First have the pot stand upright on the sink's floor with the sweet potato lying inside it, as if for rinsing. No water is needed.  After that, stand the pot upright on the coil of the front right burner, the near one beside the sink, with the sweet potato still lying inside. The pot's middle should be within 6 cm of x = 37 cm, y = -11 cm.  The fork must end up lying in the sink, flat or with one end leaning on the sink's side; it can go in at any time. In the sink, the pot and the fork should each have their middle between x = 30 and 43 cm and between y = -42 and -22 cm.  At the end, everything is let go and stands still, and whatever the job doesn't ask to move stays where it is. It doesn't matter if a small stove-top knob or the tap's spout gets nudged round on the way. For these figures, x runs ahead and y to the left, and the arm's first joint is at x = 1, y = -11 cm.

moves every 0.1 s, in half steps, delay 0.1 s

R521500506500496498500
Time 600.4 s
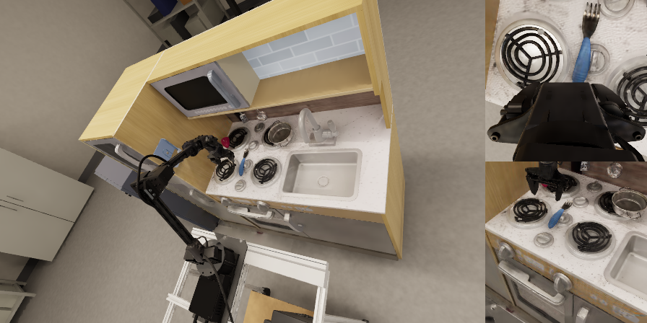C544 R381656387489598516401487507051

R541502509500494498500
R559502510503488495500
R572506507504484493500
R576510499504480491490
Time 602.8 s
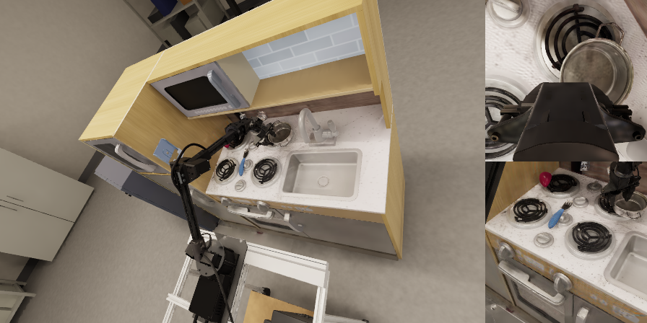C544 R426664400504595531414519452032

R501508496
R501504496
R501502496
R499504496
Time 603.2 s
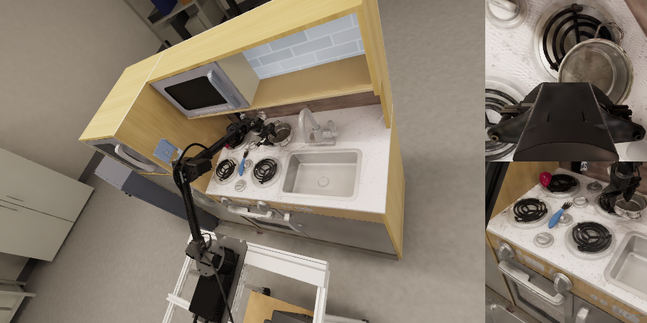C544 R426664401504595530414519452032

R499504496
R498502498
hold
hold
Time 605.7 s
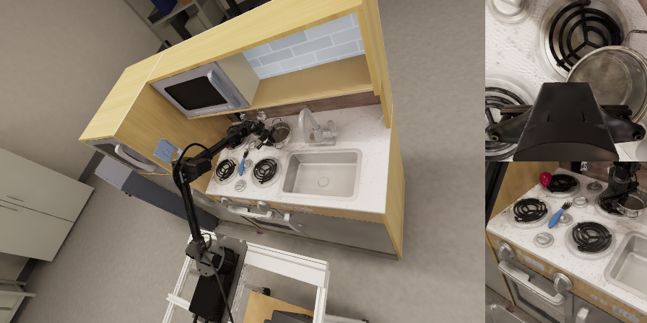C544 R425667399503596529414517453008

R500496498
R500494498
R502496498
R500496502
hold
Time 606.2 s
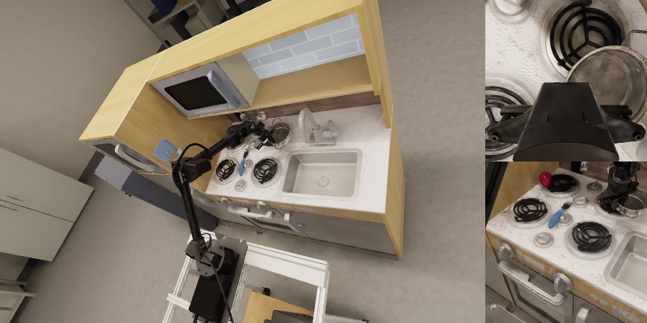C544 R425667399503596529414517452008

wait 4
R499494477500504500492
R497486454500512500492
R508488444500524500492
R522492445502536498492
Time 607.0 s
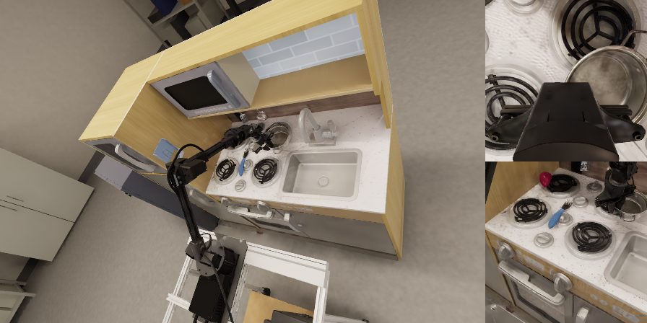C544 R423665392503596528411516457008

R533502448500542498492
R537510449500542498492
R540514453500542498492
R542518454498540500492
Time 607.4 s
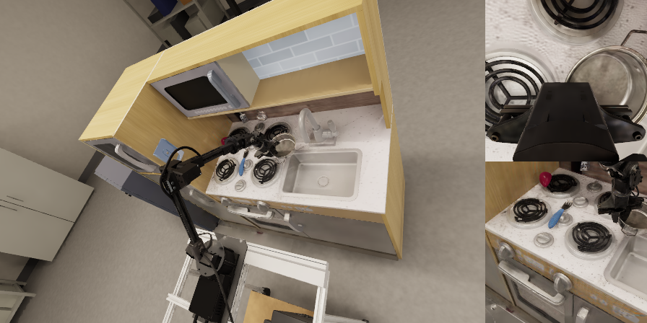C544 R429667382511596526402516485008

R545522458500540500493
R547524461500540498492
R547530461500542498492
R545534462498540500492
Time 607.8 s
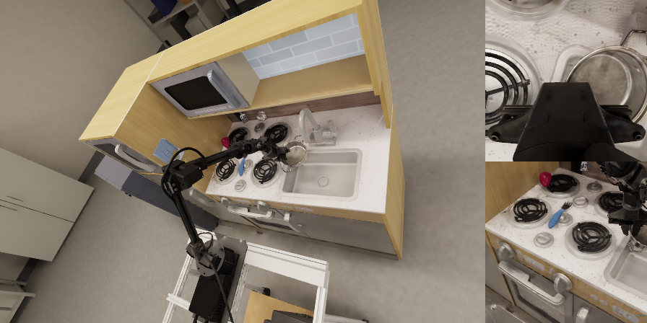C544 R437669376520595525402517513008

R543540462498540502492
R542542464498540502492
R542544464498540502492
R538548465498540502493
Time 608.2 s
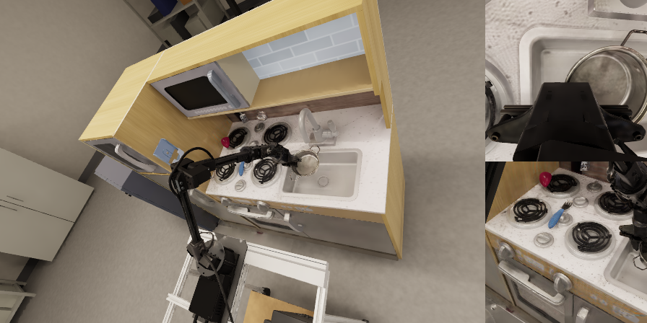C544 R444676369523596517409515539008

R530550474498538500492
R518550483498534500493
R508552489500526500493
R503546495500516500492
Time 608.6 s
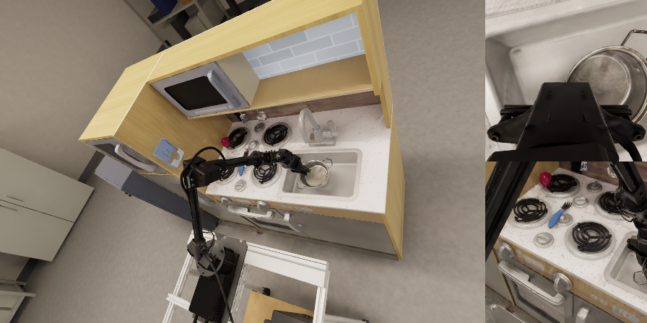C544 R448685365527596511422515560008

R501538496498512502493
R502530498498510500493
R500520500
R500518500
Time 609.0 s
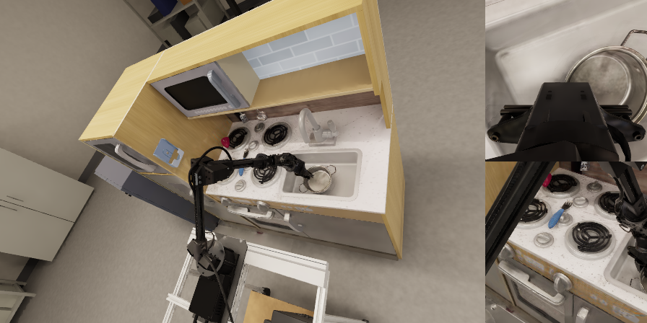C544 R448690364528596508426516566008

R500518502500502500493
R500520502
R500522500500502500493
R500522500
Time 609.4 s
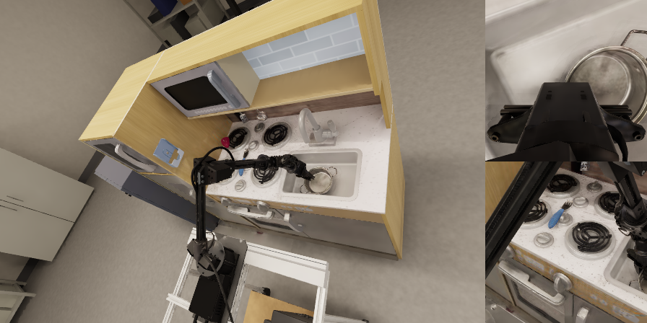C544 R448692364528596507427516567008

R500516500
R500510500500502500523
R502508500500502500523
R500510500500502500516
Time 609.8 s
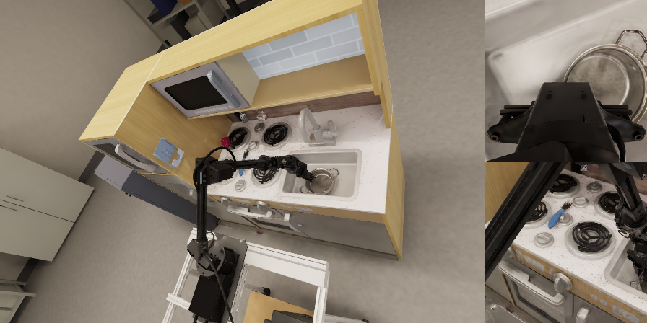C544 R449693364528596508428516568028

R500508500
R500508498
R498506498
hold
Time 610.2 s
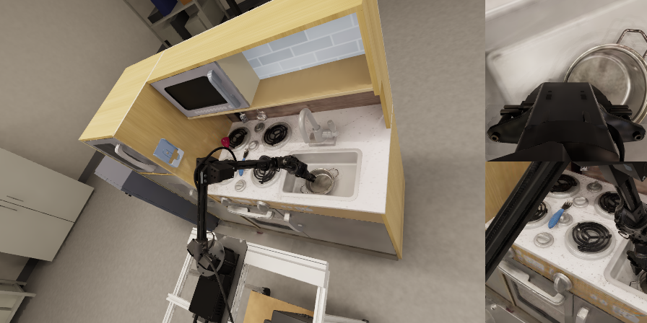C544 R449694364528596507428516568029

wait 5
R496482499
R490462498
R486432507500496502506
R484404517502492500506
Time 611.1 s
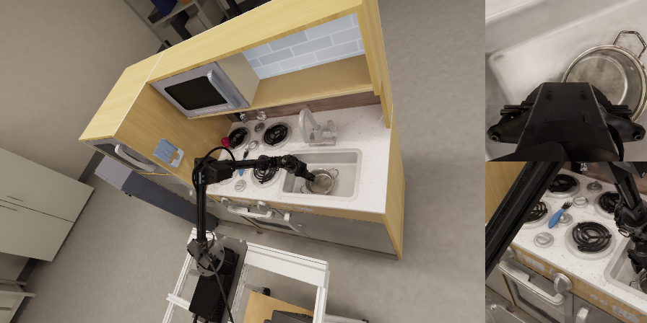C544 R448689364528596507429516568031

R470408537504484499510
R453420549506474499507
R438442550506470501509
R435454548504470503506
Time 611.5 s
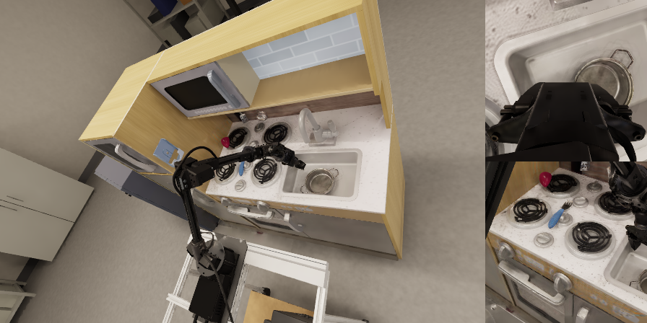C544 R442674372528595515420514559043

R455472529502480502500
R453476529502480500505
R444474535502474502505
R434474543504470503500
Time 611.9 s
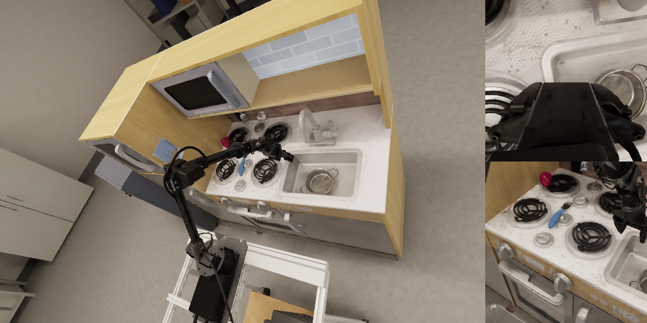C544 R435670378525595519414512549049

R431476545504470501500
R431478545504470501500
R429480545504470503500
R431482545504470503500
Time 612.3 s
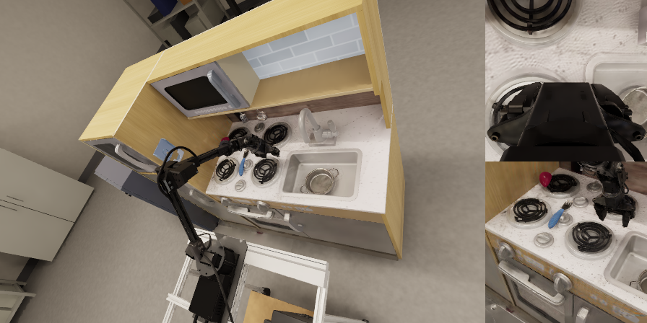C544 R422667386518595526405510530050

R431484545504470503500
R431484545506470501500
R432488543504472503500
R430490543504472503500
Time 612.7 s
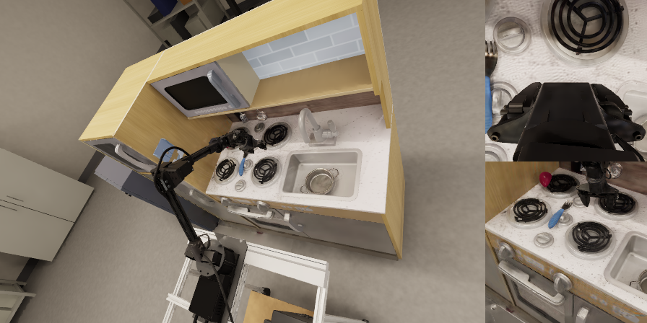C544 R412663395514594532401509515050

R430494543504470501500
R429502538502470502500
R428502540500470502500
R431500539500472502500
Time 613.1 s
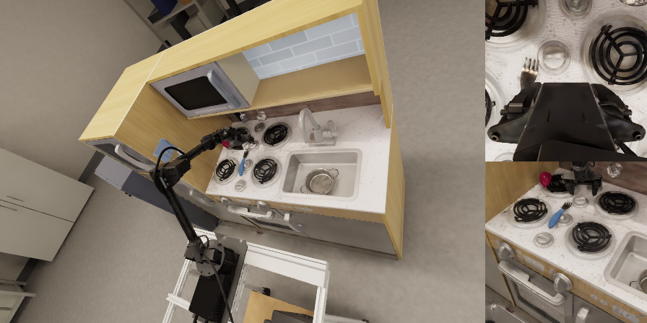C544 R399661405506592538401509494050

R431502539502472502500
R429506538502470502500
R431506539502470502500
R431508539502472502500
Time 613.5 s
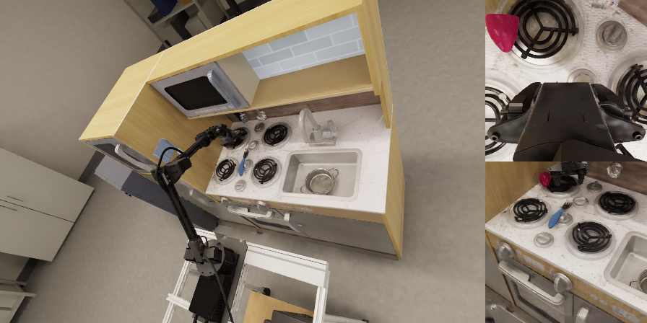C544 R388661414498591541403509477050

R433508537500474502500
R453510519498482502500
R460510514498488502500
R461508519498490502500
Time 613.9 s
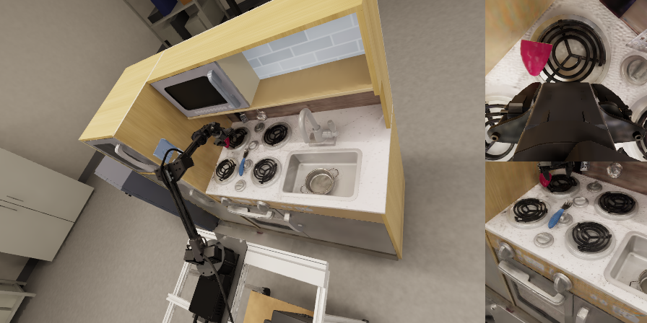C544 R379662420493591542406509466050

R465508521500490502500
R467510513498490502500
R474512509498494502500
R478510506
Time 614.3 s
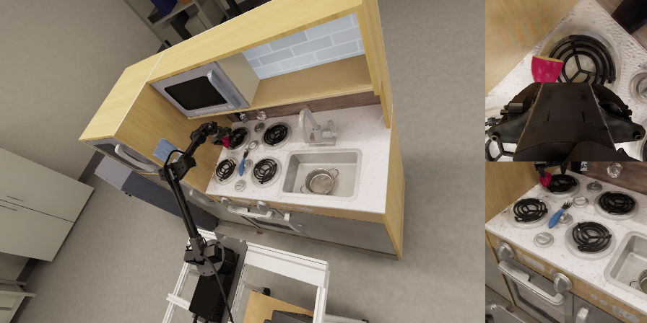C544 R374663424491590543408509462050

R483510505
R483510505498496500500
R484508507
R483510505
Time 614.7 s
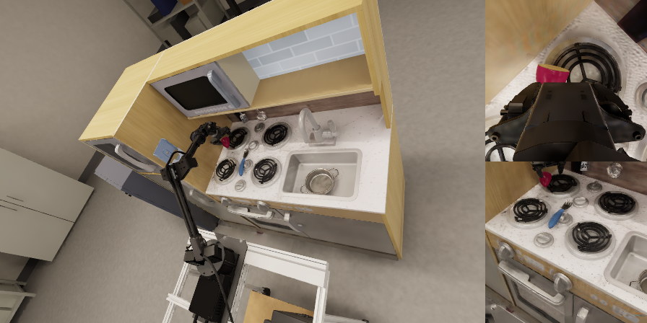C544 R372664426490590543409509460050

R487508503
R490506498
R495504495
R495500495
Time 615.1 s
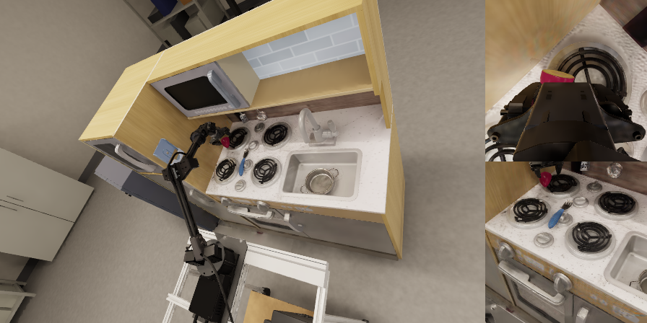C544 R370665427489590543409508460050

R495500497
R497502495
R496500497
hold
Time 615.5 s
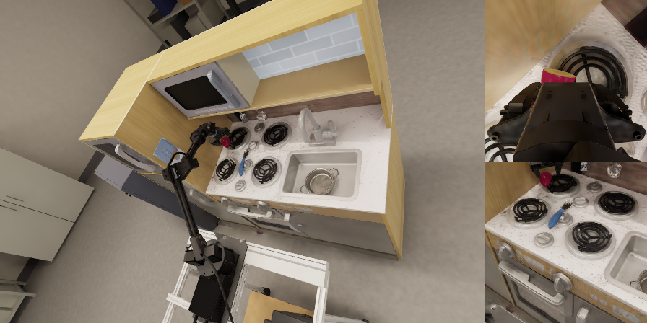C544 R370665427489590542409508460050

hold
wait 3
R499516506
R496532511
R492540511
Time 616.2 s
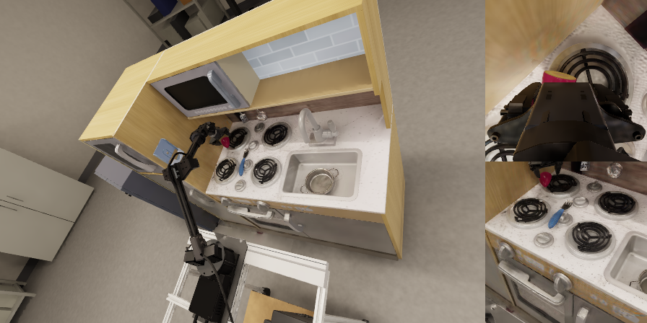C544 R370666428489590543409508460050

R492544507
R492530507
R495520505
R500512502500498500460
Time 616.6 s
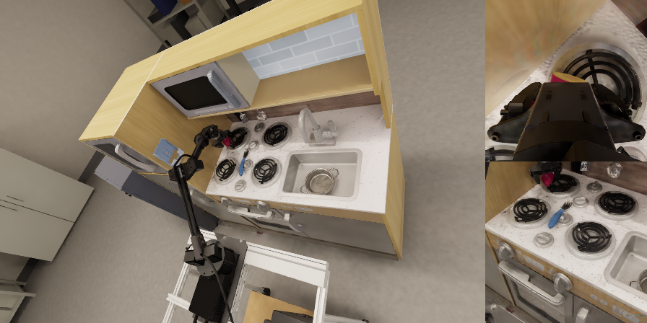C544 R368672429489590542409508460050

R498506500500498500460
R500502500500500500460
R500502500500500500461
R498504500500498500461
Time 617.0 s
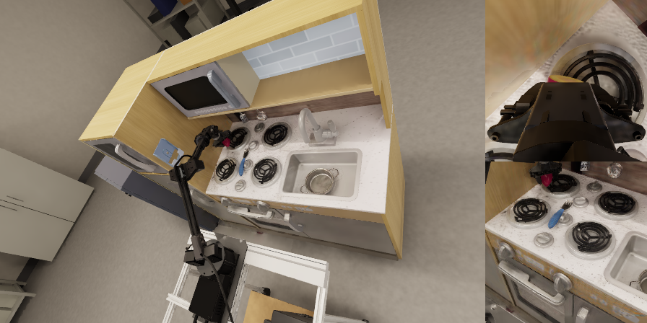C544 R368673429489590542409508460039

R500502500500500500461
R502492498
R505478495
R509458494
R512442492
R509454498
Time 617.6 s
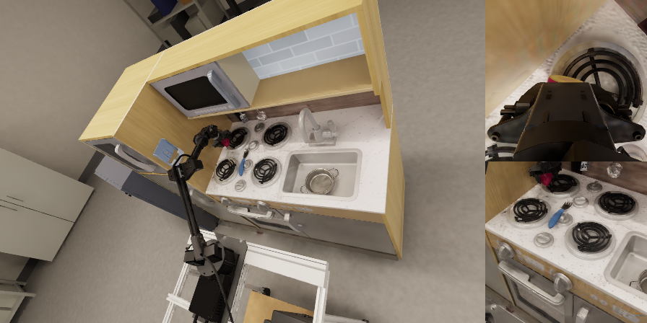C544 R368669428489591541409507459039

R506474501
R504492499
R502496498
R504494499
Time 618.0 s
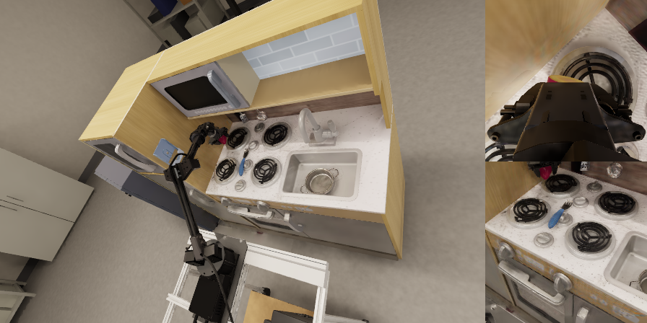C544 R368666428489590542409508459039

R502496498
R504496501
R500496502
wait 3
R517488487
R534480474500502500490
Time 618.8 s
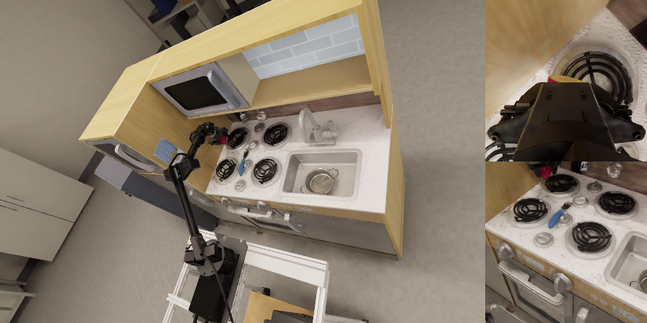C544 R368666427489591540409507459039

R550476466500506500490
R564474466500512502490
R573480464500518502490
R573488464500520502490
